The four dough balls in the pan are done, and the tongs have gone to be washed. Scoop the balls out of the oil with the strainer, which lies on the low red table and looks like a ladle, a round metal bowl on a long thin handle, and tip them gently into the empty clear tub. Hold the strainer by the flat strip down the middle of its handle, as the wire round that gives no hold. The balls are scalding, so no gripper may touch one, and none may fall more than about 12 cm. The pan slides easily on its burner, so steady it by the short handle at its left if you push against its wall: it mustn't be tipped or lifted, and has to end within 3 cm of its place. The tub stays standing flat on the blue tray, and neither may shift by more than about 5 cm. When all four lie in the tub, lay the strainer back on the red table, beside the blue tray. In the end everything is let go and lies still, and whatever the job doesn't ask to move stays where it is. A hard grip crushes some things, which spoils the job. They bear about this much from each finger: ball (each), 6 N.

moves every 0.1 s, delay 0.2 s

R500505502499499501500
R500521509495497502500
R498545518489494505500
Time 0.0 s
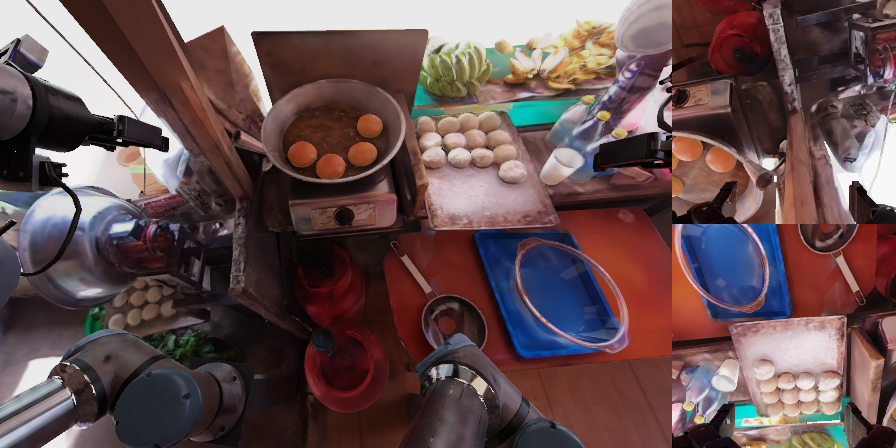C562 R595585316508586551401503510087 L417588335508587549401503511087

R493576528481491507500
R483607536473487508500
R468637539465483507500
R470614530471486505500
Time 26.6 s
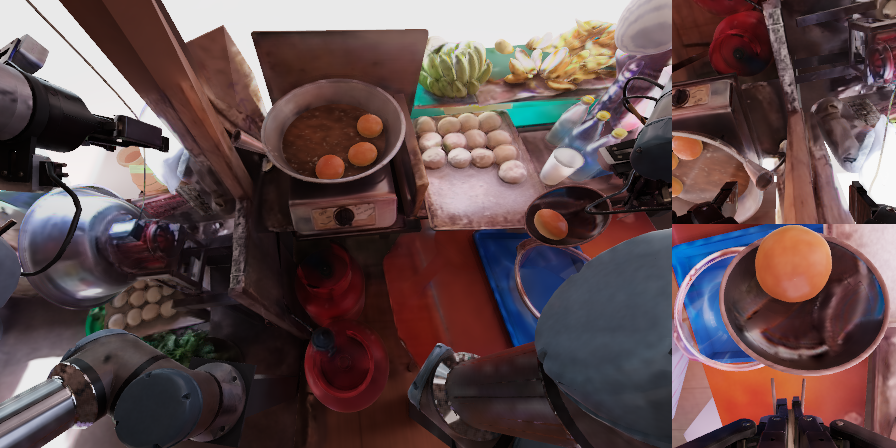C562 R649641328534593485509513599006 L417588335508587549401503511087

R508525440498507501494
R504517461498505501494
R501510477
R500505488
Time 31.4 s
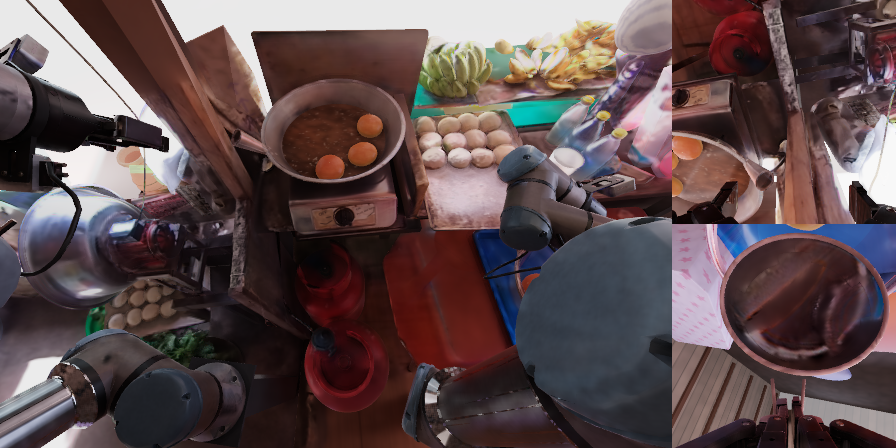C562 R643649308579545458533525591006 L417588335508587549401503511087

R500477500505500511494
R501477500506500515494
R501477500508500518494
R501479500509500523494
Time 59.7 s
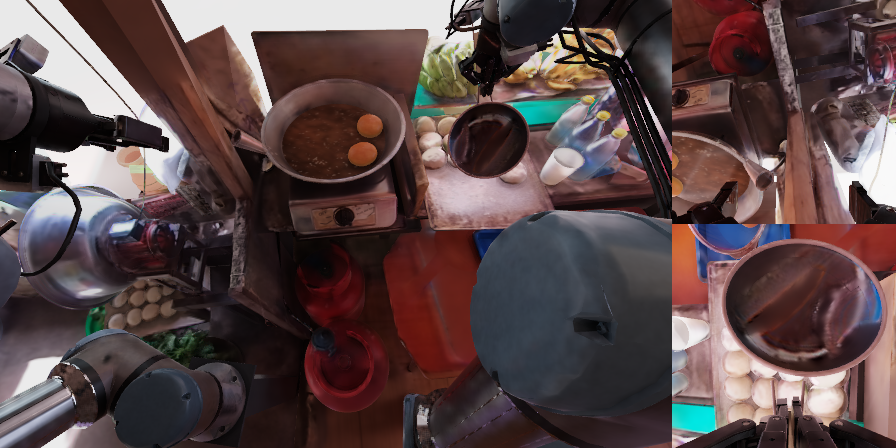C562 R573613392520597515403521491006 L417588335508587549401503511087

R383495527497459501494
R366495522497454501494
R356496514497451501494
R385498508498461501494
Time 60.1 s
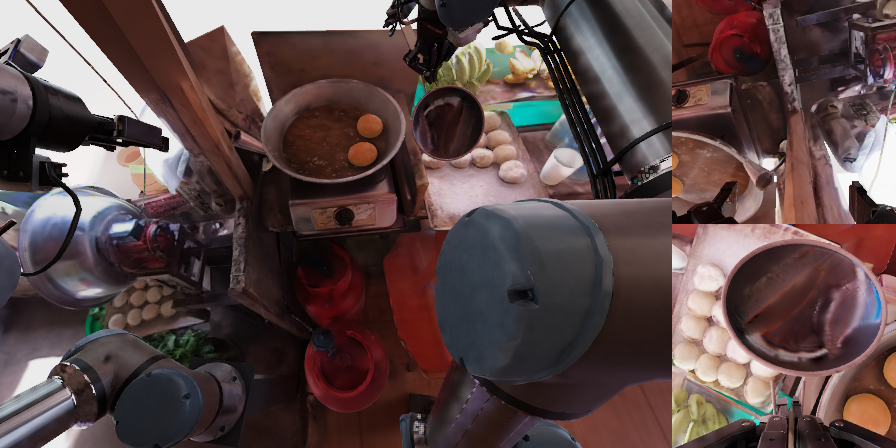C562 R544611401513598518412520456006 L417588335508587549401503511087

R375498501498458501494
R374499494499458501494
R369500488499457501494
R398501488499467501494
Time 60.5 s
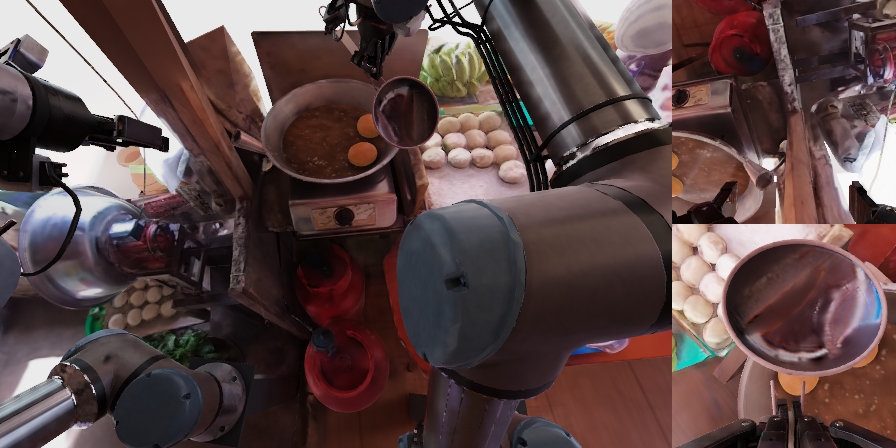C562 R510609404504598520437518425006 L417588335508587549401503511087

R404502485499469500494
R416502483499472500494
R426502484499476500494
R442502486499481500494
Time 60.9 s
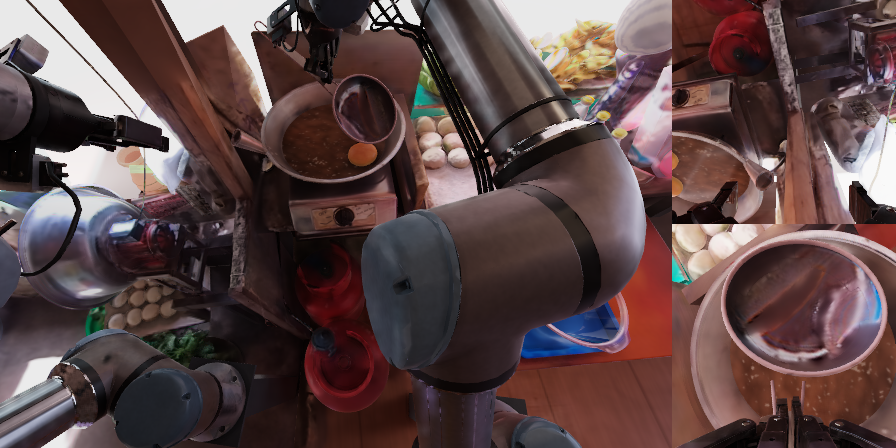C562 R487609401498598520459517411006 L417588335508587549401503511087

R461502490500487500494
R477503494500492500494
R488503497500496500494
R494503498
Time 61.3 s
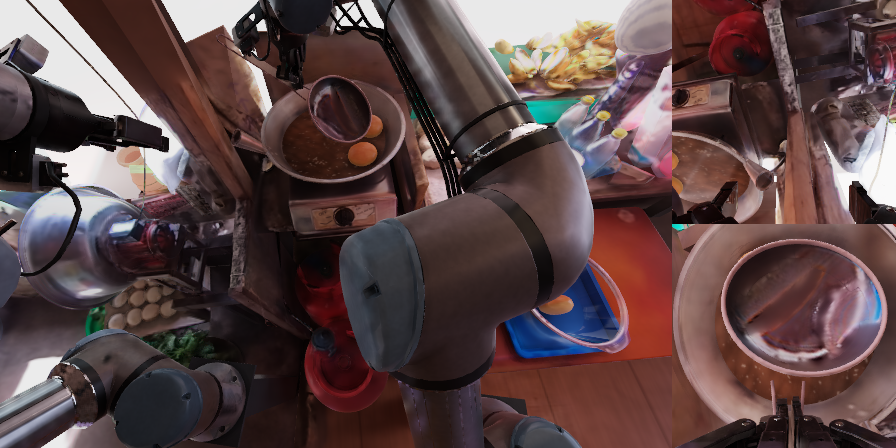C562 R472609398495598519475517405006 L417588335508587549401503511087

R497502499
R498502500
R499502500
R499502500
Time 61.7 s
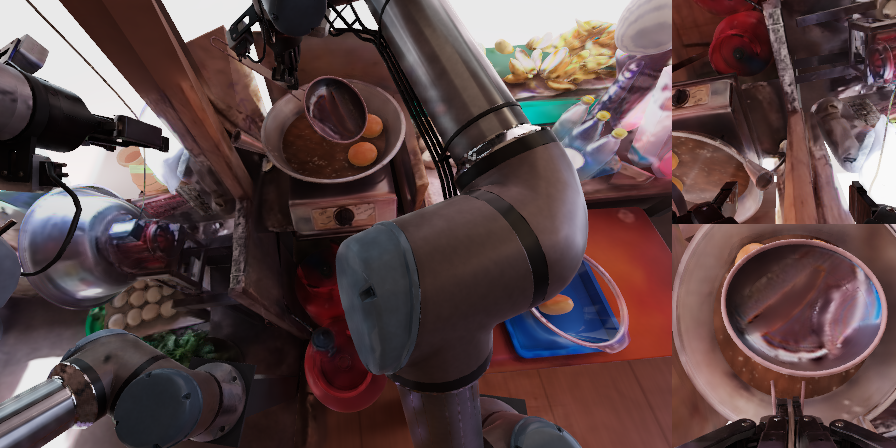C562 R470609397495598519477517404006 L417588335508587549401503511087

hold
hold
hold
hold
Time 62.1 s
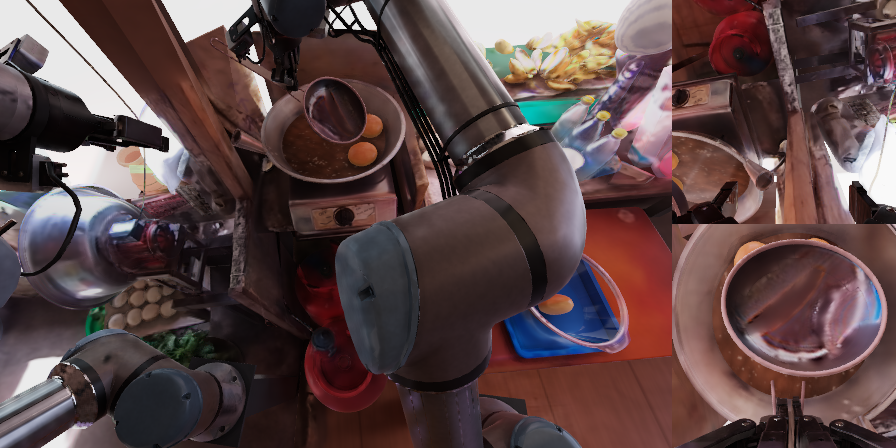C562 R469610397495598519477517404006 L417588335508587549401503511087

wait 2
R496503502502500504494
R492507504504500507494
R490511505506500510494
R490512505508501512494
R492516504508501512494
R494518503508501512494
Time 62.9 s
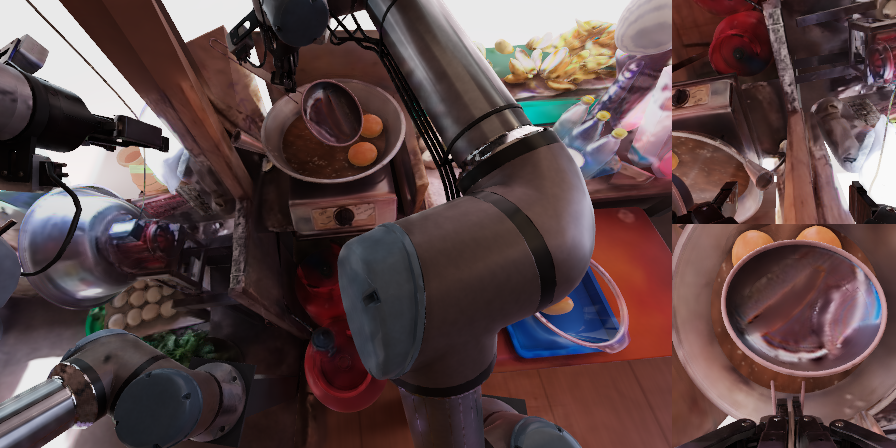C562 R468611398490597521476518405006 L417588335508587549401503511087

R497519501507500511494
R499520500507500510494
R500520499506500509494
R501521499505500507494
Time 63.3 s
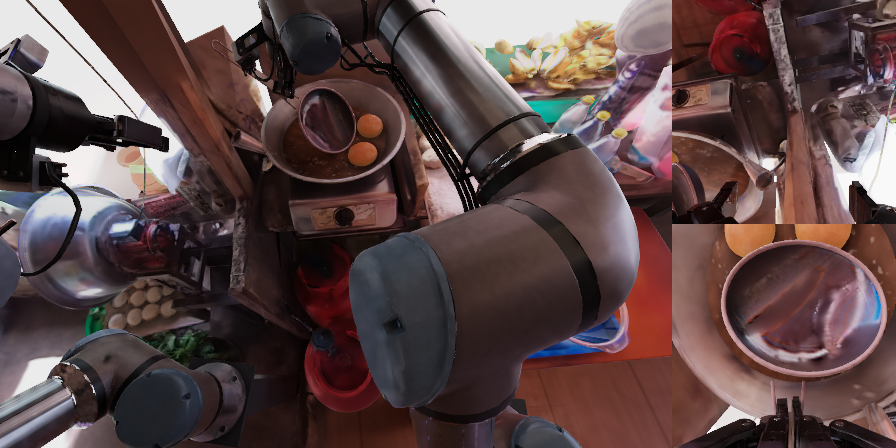C562 R466616399481594527474522406006 L417588335508587549401503511087

R503521498504500506494
R505520497503500504494
R507519496502500503494
R509518494
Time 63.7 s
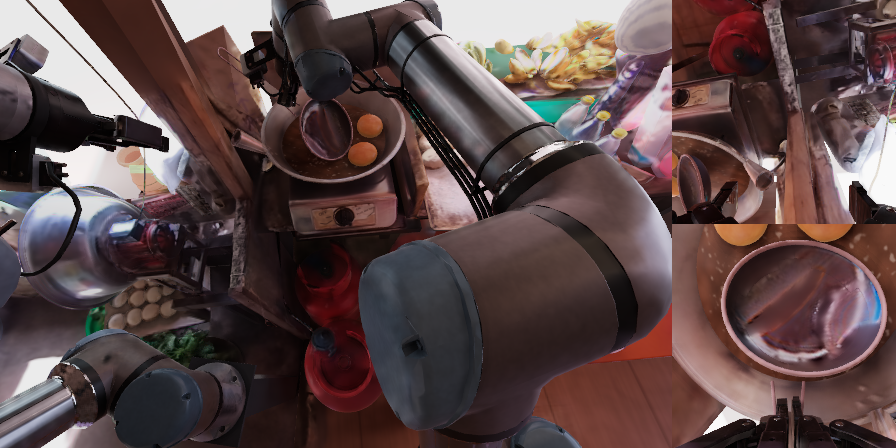C562 R466621399475592531472524407006 L417588335508587549401503511087

R512515493
R515511491
R517507490
R518504489
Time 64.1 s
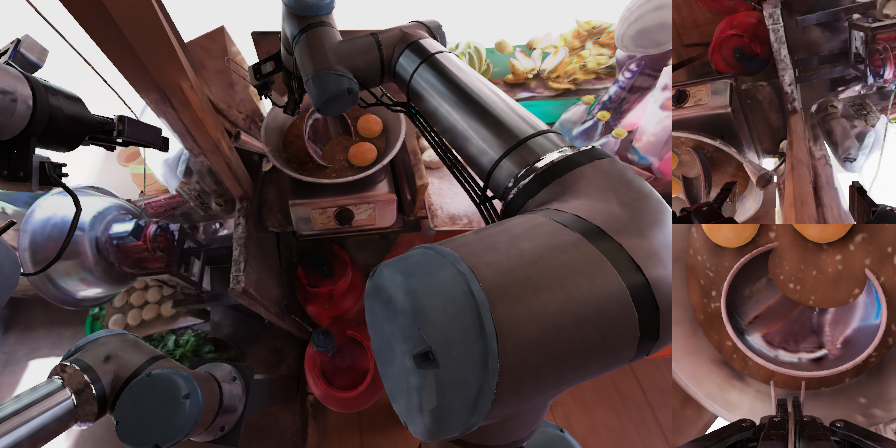C562 R468626398473591532472524407006 L417588335508587549401503511087

R519501489
R520500488
R520499488
R520499488
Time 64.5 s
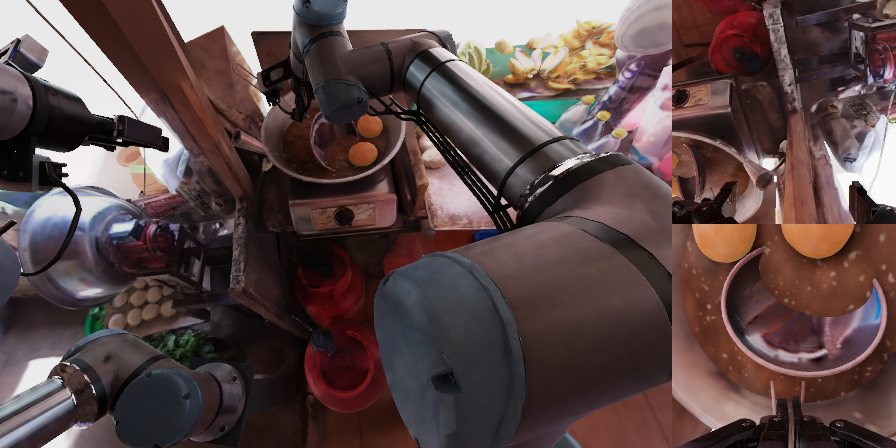C562 R472628395473591532472524407006 L417588335508587549401503511087

R520499488
R519500489
R519500489500500499494
R518501489
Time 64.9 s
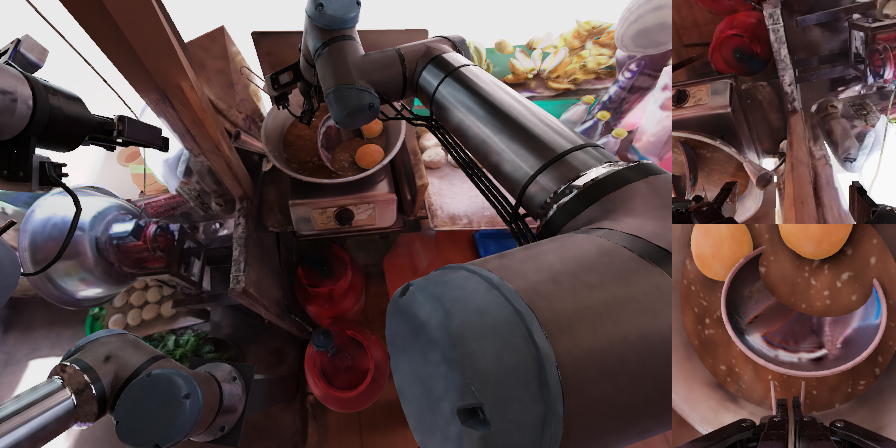C562 R476628392473591532472524407006 L417588335508587549401503511087

R517502490499500498494
R515503491498500497494
R512505493497500494494
R509507495495500492494
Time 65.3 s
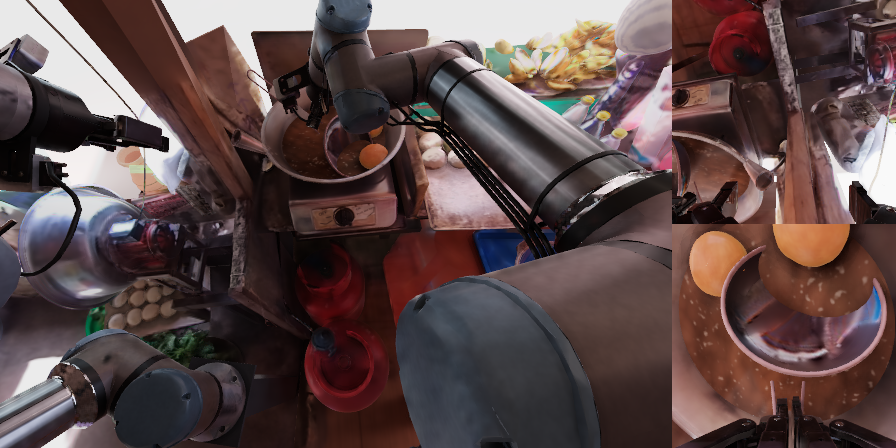C562 R481628390474591532472524407006 L417588335508587549401503511087

R504511497493500488494
R499514500491499485494
R497518502490499483494
R495518503489500482494
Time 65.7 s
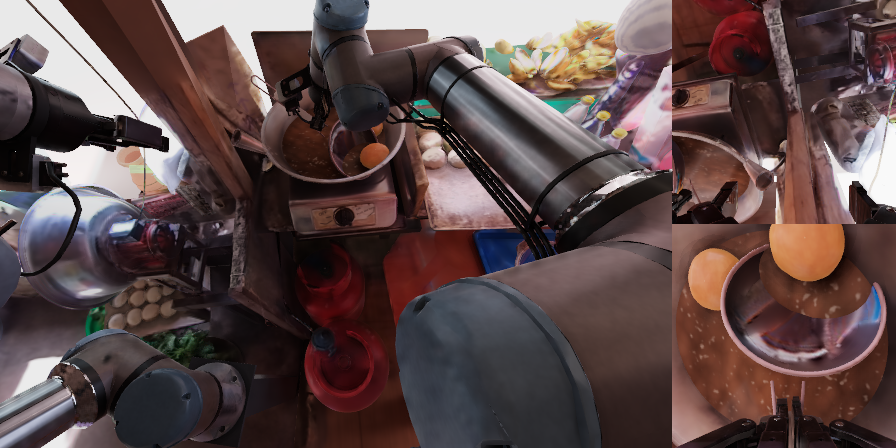C562 R483630389481594527473522406006 L417588335508587549401503511087

R493519504490500482494
R491518505490500483494
R490518506491500484494
R490518506491500484494
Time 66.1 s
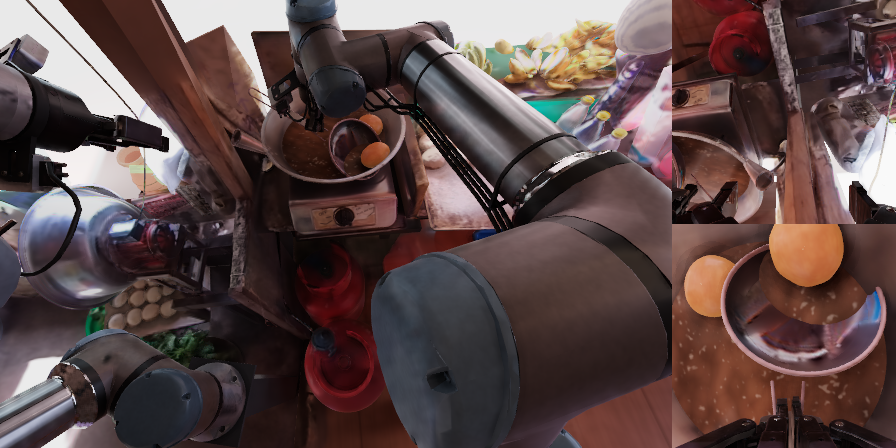C562 R481635390495598519477517404006 L417588335508587549401503511087

R490518506491500484494
R490519505491500484494
R492515505493500488494
R493511504495499493494
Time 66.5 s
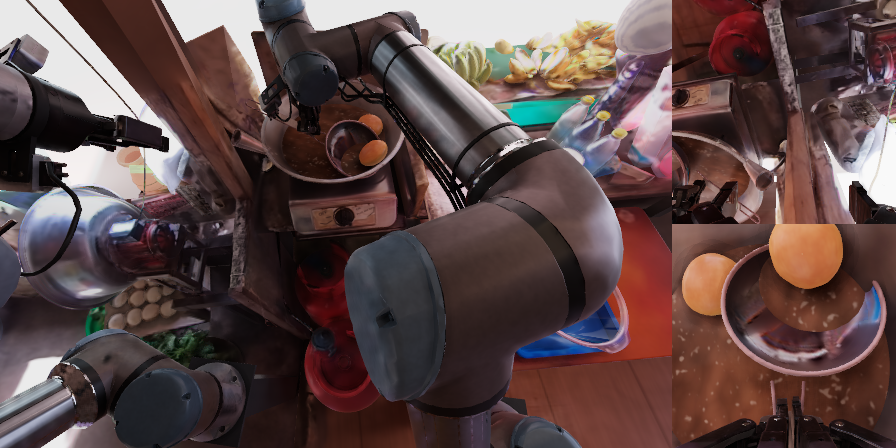C562 R479638391507599512478513403006 L417588335508587549401503511087

R497502502500499502494
R500494500504499510494
R503488498507499515494
R506482496509499517494
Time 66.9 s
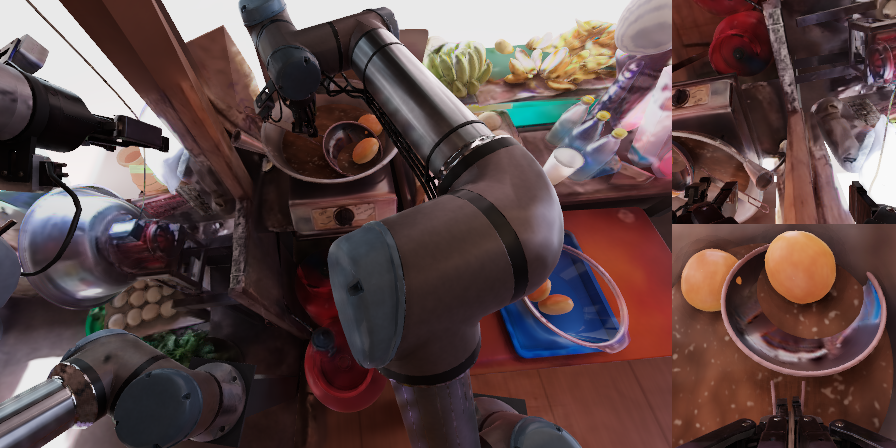C562 R477641392512599508479510403006 L417588335508587549401503511087

R508480495510500517494
R510481494510500517494
R511480493509500516494
R511480493509500515494
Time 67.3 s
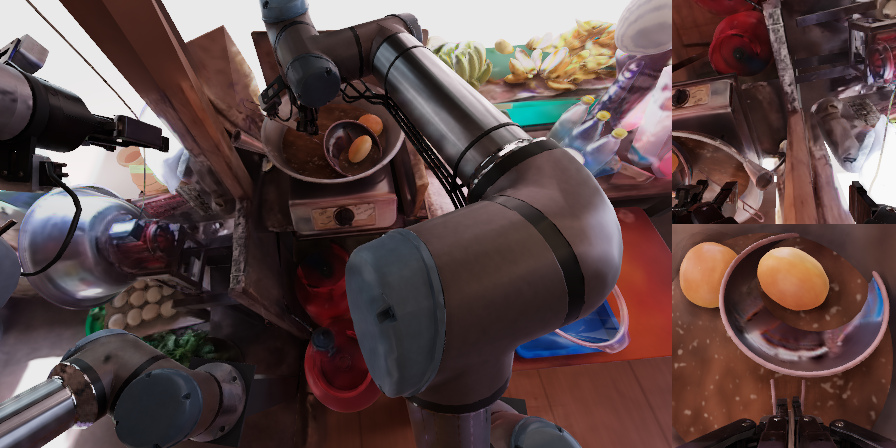C562 R478638391500599514478514403006 L417588335508587549401503511087

R510479494508500512494
R509478494507500510494
R507477495506500508494
R506477496505500507494
